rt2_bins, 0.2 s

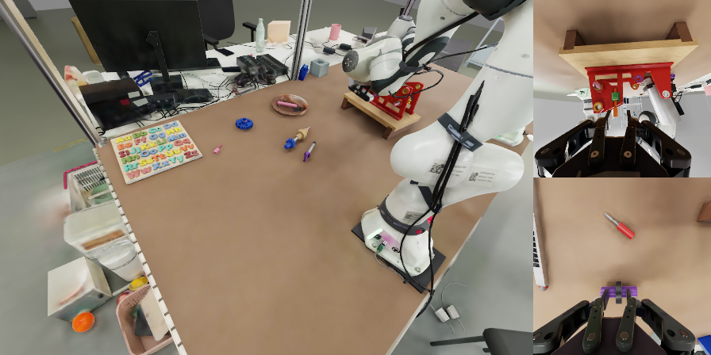R 687 -342 49, 23 -1 -97, 2 100 0, 38. L 398 31 233, -9 -91 -41, 99 -12 5, 35. Camera 4 1086 669, 47 -45 -76, -62 -78 7

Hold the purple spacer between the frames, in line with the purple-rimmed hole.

0 128 128 128 128 128 128 146 133 142 122 133 112 122 155
